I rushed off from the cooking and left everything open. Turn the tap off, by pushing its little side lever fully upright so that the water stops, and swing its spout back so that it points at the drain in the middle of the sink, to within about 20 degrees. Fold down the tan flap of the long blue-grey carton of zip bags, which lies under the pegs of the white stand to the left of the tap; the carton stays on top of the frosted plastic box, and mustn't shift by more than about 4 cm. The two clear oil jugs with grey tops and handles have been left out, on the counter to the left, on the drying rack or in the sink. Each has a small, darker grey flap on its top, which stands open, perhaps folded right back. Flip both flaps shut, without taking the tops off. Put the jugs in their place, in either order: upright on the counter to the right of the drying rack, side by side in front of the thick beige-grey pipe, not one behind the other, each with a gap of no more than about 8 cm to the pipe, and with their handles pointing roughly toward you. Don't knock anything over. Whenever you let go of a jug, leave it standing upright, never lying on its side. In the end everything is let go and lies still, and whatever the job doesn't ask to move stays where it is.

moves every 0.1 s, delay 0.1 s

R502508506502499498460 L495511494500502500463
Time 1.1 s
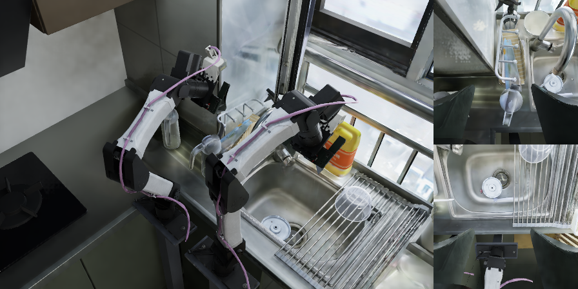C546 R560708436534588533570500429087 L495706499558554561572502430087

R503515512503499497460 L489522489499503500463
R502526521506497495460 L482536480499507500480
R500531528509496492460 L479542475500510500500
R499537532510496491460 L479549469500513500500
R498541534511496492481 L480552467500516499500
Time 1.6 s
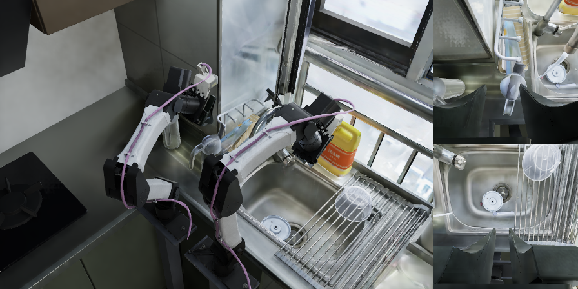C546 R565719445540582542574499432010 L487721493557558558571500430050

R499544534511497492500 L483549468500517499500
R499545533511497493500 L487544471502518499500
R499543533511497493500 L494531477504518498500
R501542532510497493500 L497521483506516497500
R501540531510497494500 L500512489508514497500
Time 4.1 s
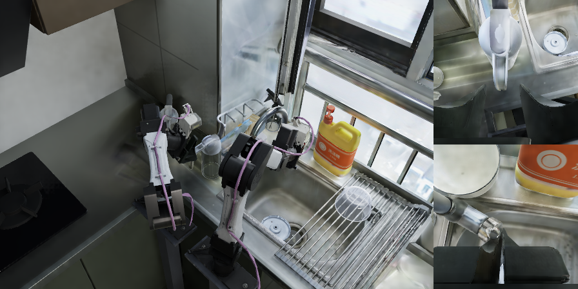C546 R567767491551555566581496441000 L476745478568558544555499416050

R498483519506498500500
R499484519506498499500
R499483519506497499500
R498483519506497499500
R498483519506497499500
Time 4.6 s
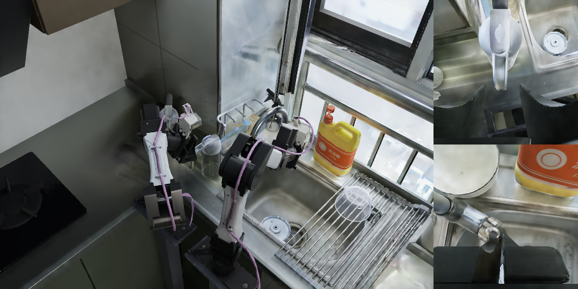C546 R567767491551555566580496440000 L476745478568558544555499417050

R498483519507497499500
R498483519506497499500 L504510504
R498483519506497499500 L510519509500502500500
R498483519507497499500 L515529509497502500500
R498483519507497499500 L516534508495501500500
R498483519506497499500 L513532506493499500500
R498483519506497499500 L510528505493498501500
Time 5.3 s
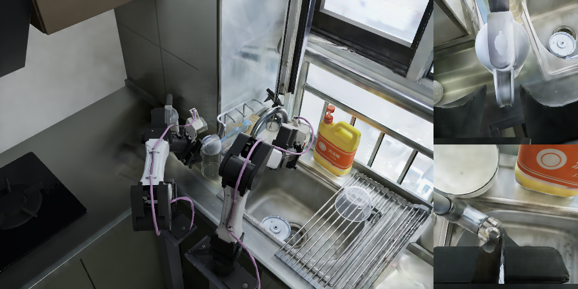C546 R567767491551555565580496440000 L481754483571555544550504413050

R498483519507497499500 L505518503494497501500
R498483519507497499500 L501512500494497501500
R498483519506497499500 L499505500496497501500
R498483519506497499500 L499503500
R498483519507497499500 L499503500
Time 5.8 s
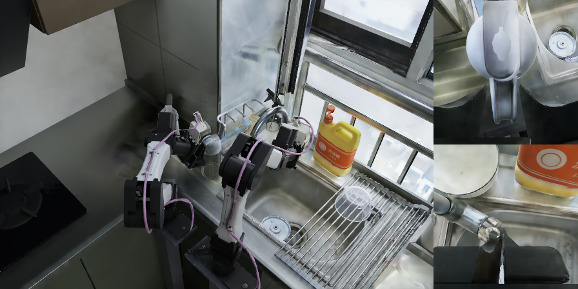C546 R567767491551555565580496440000 L483759484571557542552500414050

R498483519507497499500 L499503501
R498483519506497499500 L500502500
R498483519506497499500
R498483519507497499500
R498483519507497499500
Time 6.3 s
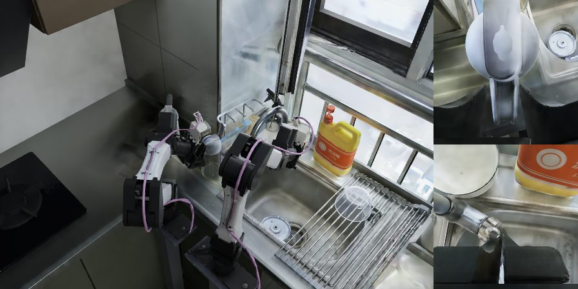C546 R567767491552555565580496440000 L483759484570558542552499415050

R498483519506497499500
R498483519506497499540 L500500500500501500460
R498483519507497499540 L500500500500501500460
R496482522508495500538 L500500500501501500468
R491479529510492500513 L500499500501500500482
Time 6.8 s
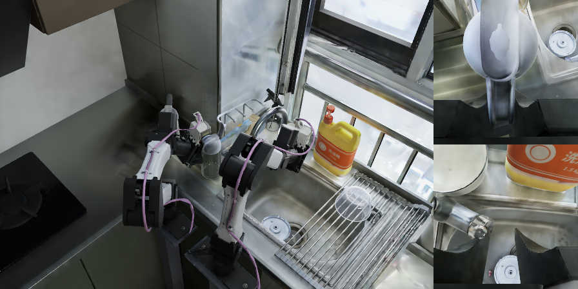C546 R569768489555557561577493437040 L483759484570558542552499415018

R489479530511492501508 L500499500501500500482
R487479532512491502500 L500499500501500500482
R487479532512491502500
R487479532512491502500
R487479532512491502500
R487479532512491502500
R487479532512491502500
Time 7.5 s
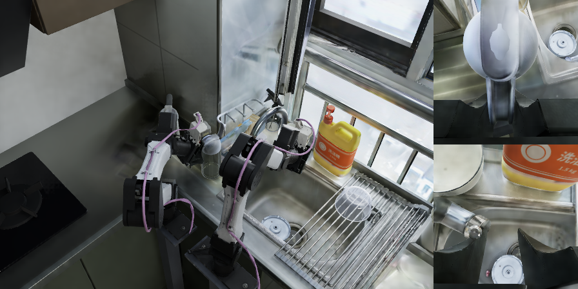C546 R570768488556557560577491436047 L483760484570558542552499415018

R487479532512491502500
R487479532512491502500 L497495499
R487479532512491502500 L495490496
R486475519512491502500 L493486494500501500490
R485470505512491502500 L493481496
R480462486507490506500 L493476498503502498490
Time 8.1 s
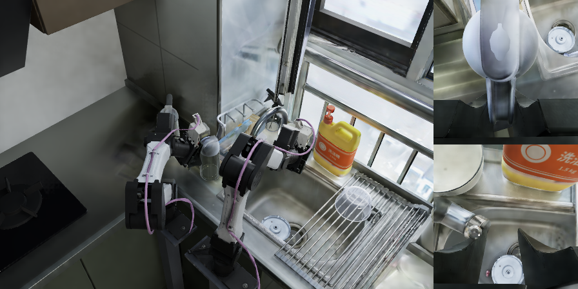C546 R569768488556557560577491437048 L481760481569561540552498415018

R477457467502490508500 L494471499505503498490
R482460454495493510500 L498465495507506497490
R489467450490495510500 L503458492509508496490
R503467445492500507500 L517459488510512494490
R518458442498504501500 L528462485512515493490
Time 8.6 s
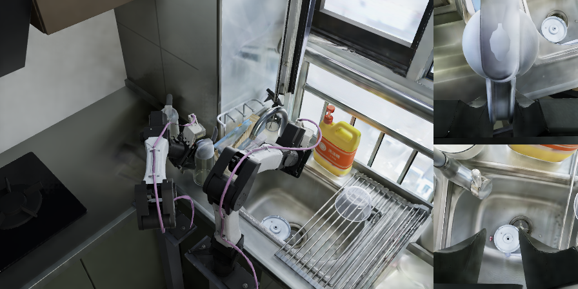C546 R561758471540572557582500443049 L477756475566566536553494415018

R530458435503510497500 L533468481510514492490
R534461434505512495500 L532473480505510492490
R535468433505514494500 L528478482502506493490
R535472432505514494500 L525483481498504494490
R534473432505514493500 L524488481496502495490
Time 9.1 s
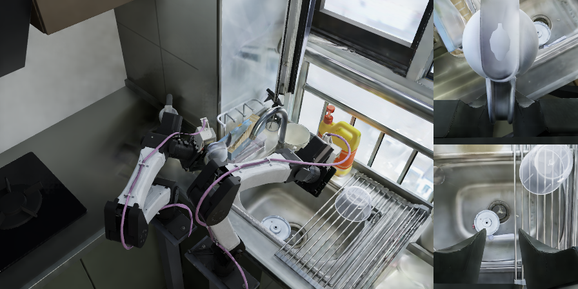C546 R574746442551572548568500426049 L488749467575559528533504406018

R534473432505514493500 L524491482496500496490
R534471432504514492500 L525493483496499497490
R534470432504514491500 L526493485496496498490
R534473434503513492500 L532492486497494498490
R534478436503513493500 L539493486498494498490
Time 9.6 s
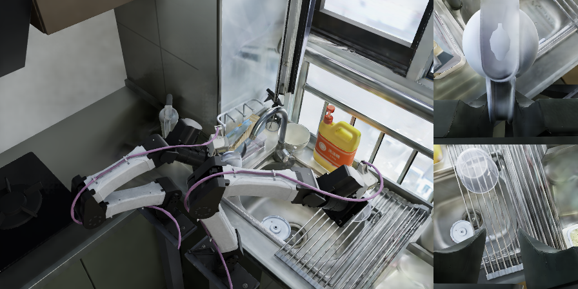C546 R590738411568565534545500411049 L500748456580558515518502402018

R531482444502511494500 L551494483498493499490
R527482450502510494500 L560494481499492499490
R521483461501508494500 L567492480499491498490
R517484468501506495500 L572484481500491495490
R510488482500503496500 L579473482501491491490
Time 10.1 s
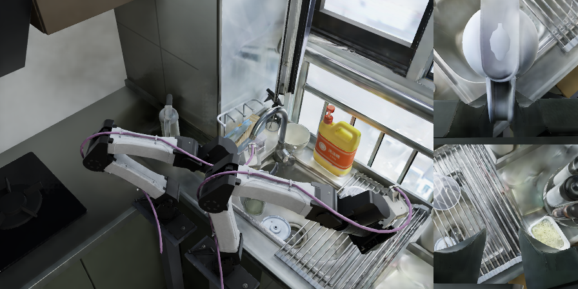C546 R601733389576561522527501404049 L522754443576565508511501401018

R506491490500501497500 L584464479501493488490
R503492496 L586464477500494488490
R503493496 L585468476500495490490
R503492496 L582470476500496490490
R502493496 L579469476500496490490
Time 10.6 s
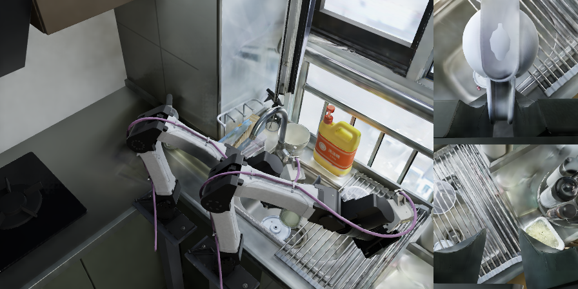C546 R603733386577560521526501403049 L552754432576565510511502401018

R502494497 L569473481499496489490
R501496498 L560477485499496489490
R501497499 L541486493499496490490
L529492497500496491490
L519497500500496492490
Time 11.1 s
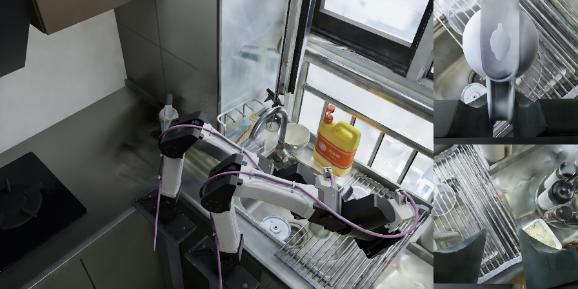C546 R604731386578558521526500403049 L571756424578562508510501401018

L515504500500496494490
L509504501500496496490
L504503502501496498490
L503503502501497499490
L503503503501497499490
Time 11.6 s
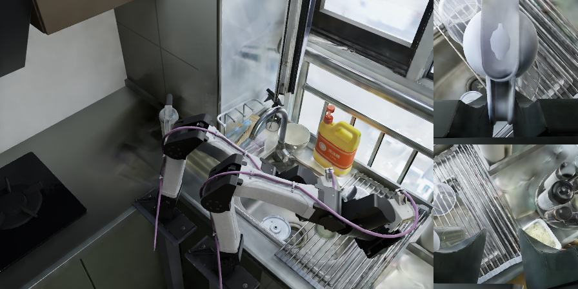C546 R604731386578558521526500403049 L575756424581558509511500401018

L503503503501497499490
L503503502501497499490
L502503502
L501503502
L500503503
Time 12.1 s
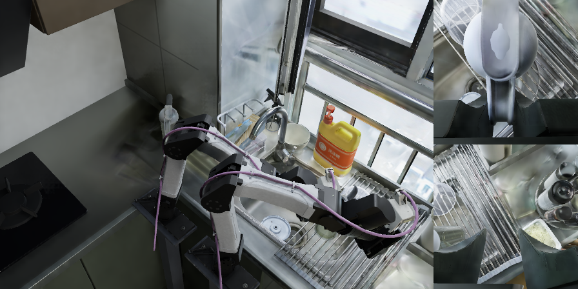C546 R604731386579558521526500403049 L576756424582556510513500401018

L500503502
L500503502
L500503502
L499503502
L499503502
L499503502
L499503502
L499503502
L499502502
L499502501
L499502501
L499502501
L499502501
L499502500
L499502500
L499502500
L499502501500500501533
L499502501500500501533
L500501499500501501525
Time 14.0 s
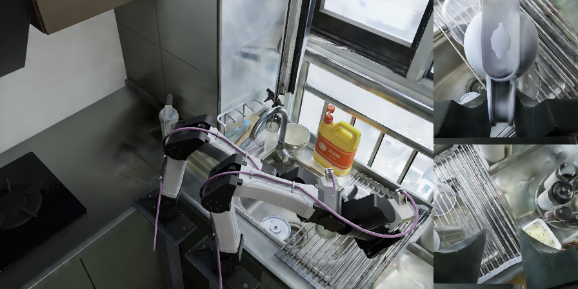C546 R604731386579558521526500403049 L576757424581557512514501401036

L500494497
L501491497
L501491497
L501492496
L502491496498501498500
L502492497
L491482496
L481472495
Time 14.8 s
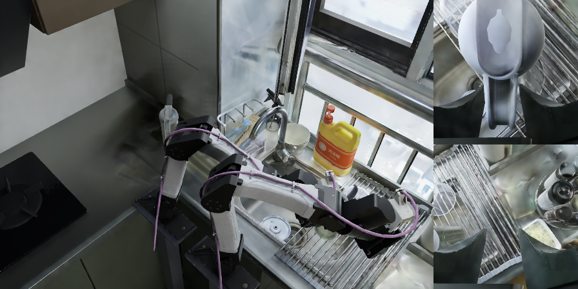C546 R604731386579558521526500403049 L575759425580559513514502401050

R492497509500499500500 L465457494498500496500
R484493518500498499500 L452451490497500496500
R469487532501497498500 L443451493493500493500
R456484545501496498500 L440452499489500489500
R448487553502496499500 L456463522487504485500
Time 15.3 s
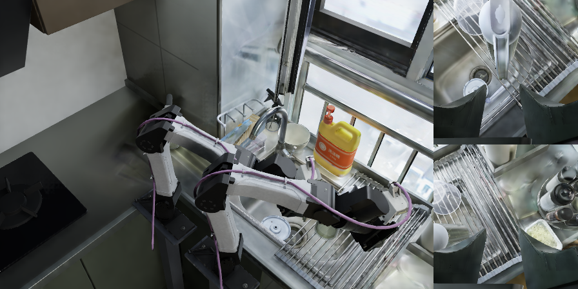C546 R599726391580556523529499404049 L557740422583555507511497401050

R446491553502497500500 L474473539486509482500
R445503552 L492489548489512483500
R446512550501504503500 L498500543492516487500
R454531540501511505500 L502505529494520490500
R462546527500518506500 L503505522494520491500
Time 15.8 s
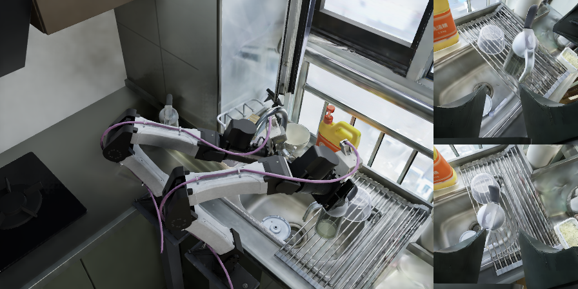C546 R578719417579551534540499408050 L550727443596529499505480402050

R476556510499523507500 L503505512494519493500
R487556499498525506500 L502510508495516497500
R494547491498523504500 L500512499496512500500
R496540490498519504500 L500510495497509501500
R497528490498513503500 L500509494498506501500
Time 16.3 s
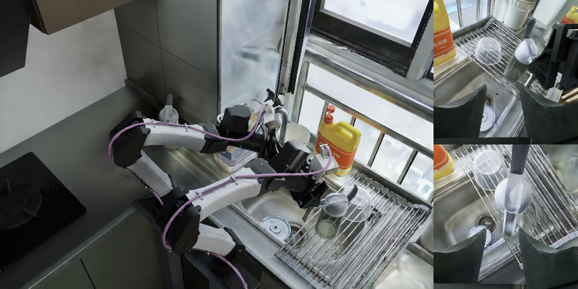C546 R569736425580556519523500403050 L551726451597518483488474404050

R496519492499509502500 L500509498499503501500
R496513494499505501500 L501509500
R495513496498503501500 L501510502
R495513496498502501500 L501508502
R494513496498502502500 L500506501
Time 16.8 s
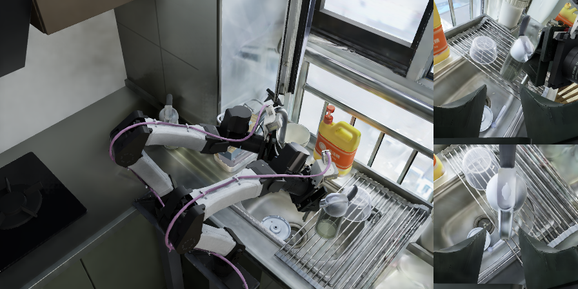C546 R570739424581557513516500401050 L551727450596518479485473405050

R496509496
R497503498
R498502499
R498501499
hold
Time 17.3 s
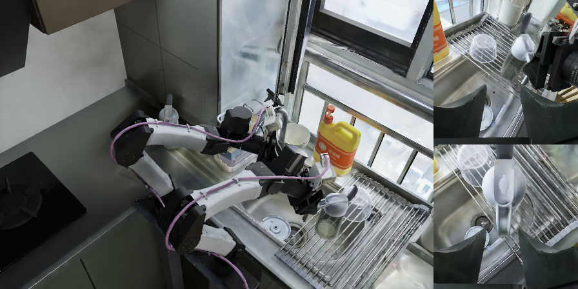C546 R569742423581558511514499401050 L551728450596519479485473405050

hold
hold
hold
hold
R506510501
R511520502
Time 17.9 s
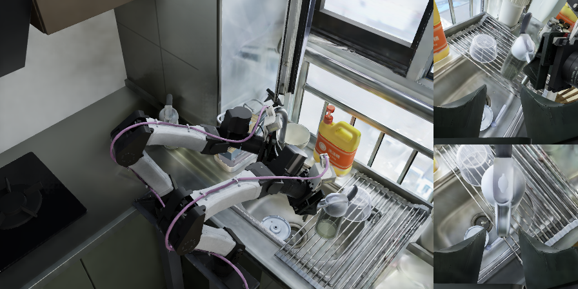C546 R569742423581558511514499401050 L551728450596519479485473405050

R516529502500501500500
R517535500
R516532499
R513528499498500503500
R508517501
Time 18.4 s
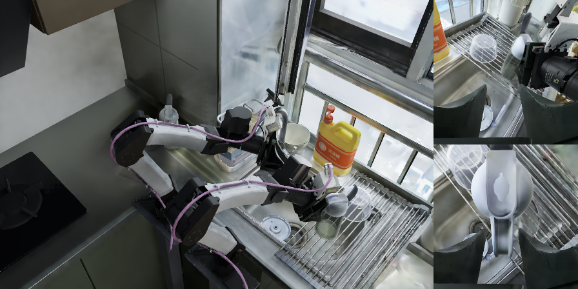C546 R575753424582557509511500401050 L551728450596519479485473405050

R504508501
R503502500
R503501500
R504501500
R504501500
